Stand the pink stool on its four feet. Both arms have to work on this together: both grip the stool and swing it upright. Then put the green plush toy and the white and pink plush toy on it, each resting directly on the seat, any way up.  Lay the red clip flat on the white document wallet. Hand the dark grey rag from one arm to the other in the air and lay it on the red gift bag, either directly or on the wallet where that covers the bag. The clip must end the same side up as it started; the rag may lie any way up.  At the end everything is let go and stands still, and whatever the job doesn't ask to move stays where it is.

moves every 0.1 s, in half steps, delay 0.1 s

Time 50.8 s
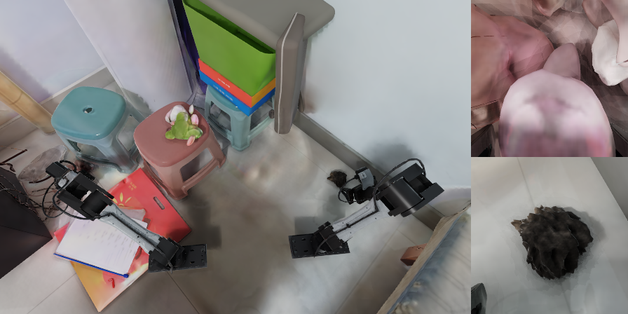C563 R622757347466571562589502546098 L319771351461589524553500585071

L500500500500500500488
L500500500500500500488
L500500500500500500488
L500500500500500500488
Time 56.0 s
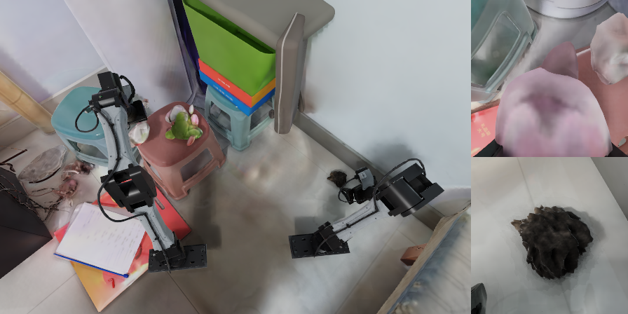C563 R622757347466571562589502546098 L411689390493589545596494527046

L527542513499514512500
L508542497497506510500
L501522492501502508500
L497502492505500509500
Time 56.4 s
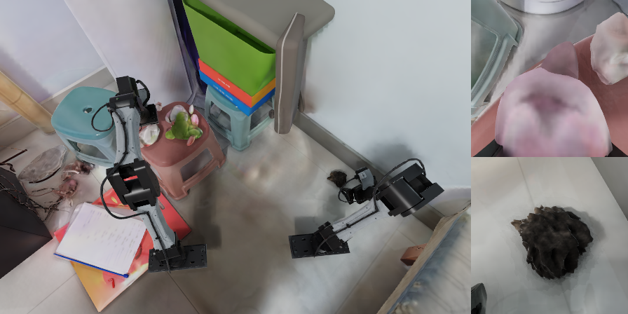C563 R622757347466571562589502546098 L415701392494590543598497521046

L497490490505500507500
L499488490503498506500
L499490490501498506500
L499490488501498506500
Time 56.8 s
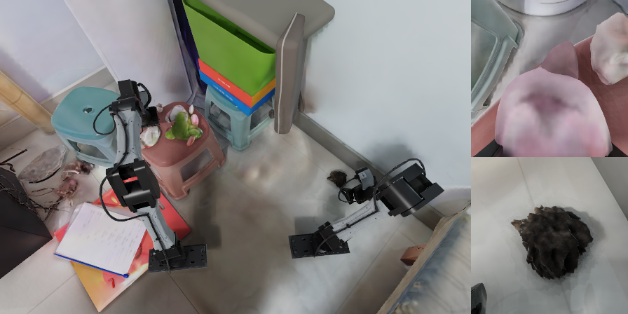C563 R622757347466571562589502546098 L415702393493589545598497520046

L499490488
L499490488
L499490490
L499490488
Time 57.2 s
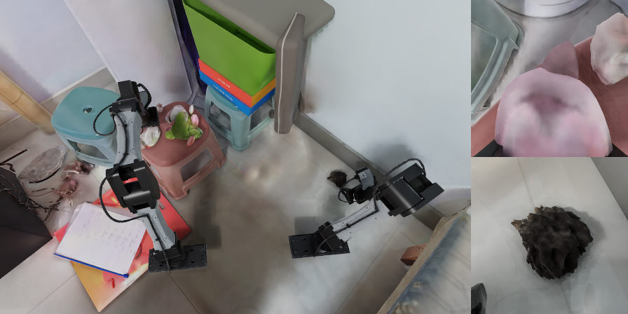C563 R622757347466571562589502546098 L415702392493589546598497520046

L499490490
L499490492
L498490496
L498490496
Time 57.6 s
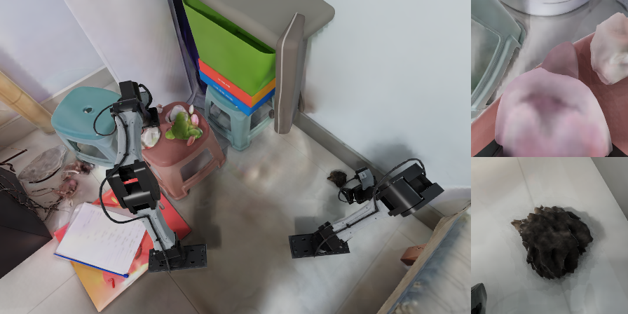C563 R622757347466571562589502546098 L415702392491589545598499521046

L498490496
L500492498
L500492500
L500492502
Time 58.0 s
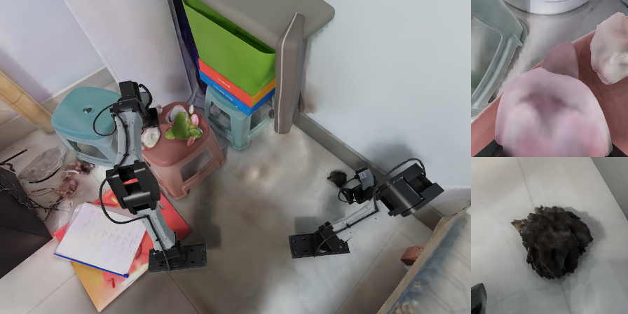C563 R622757347466571562589502546098 L415701391490589545598500521046

L500494502
L500494502
L502494502
L502494502
L502494502
L500494502
L500496502
L502496502
L502496502
L500496502
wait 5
L500496502500500500528
L500498502500500500528
L500496504500500500514
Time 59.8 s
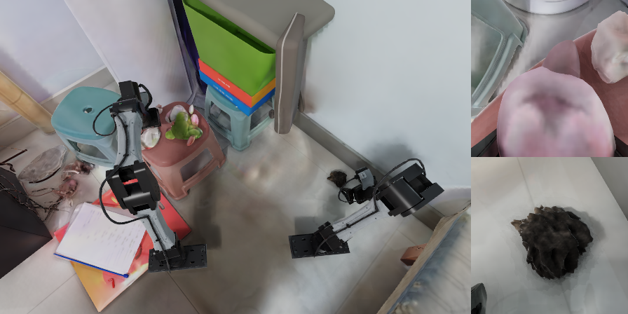C563 R622757347466571562589502546098 L415701391490589544598500521072

hold
hold
L500506500
L500508500
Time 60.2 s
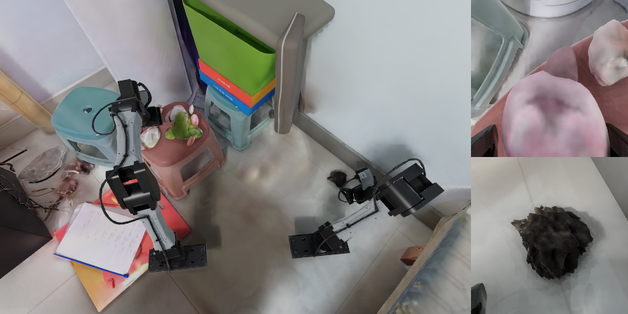C563 R622757347466571562589502546098 L415700391490589545598500521072

L500506500
L500484500
L500462502
L497442506
L497442508
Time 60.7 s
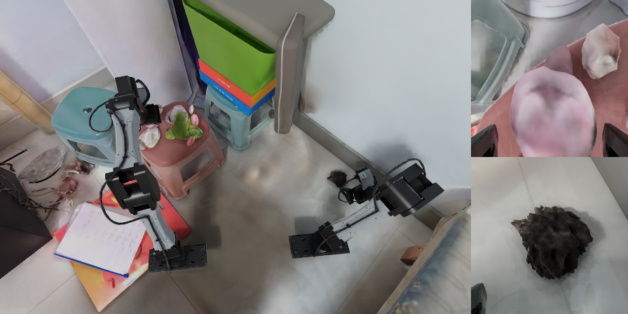C563 R622757347466571562589502546098 L415691390490588546598500521072

L489456495
L482464482494502495500
L468478442491504491500
L451486416489504487500
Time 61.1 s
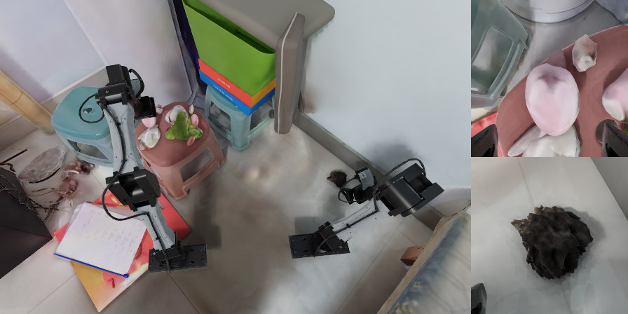C563 R622757347466571562589502546098 L414680385491589544598500521072

L448502386486506484500
L458500371488508485500
L470512368488512483500
L476528369486514482500
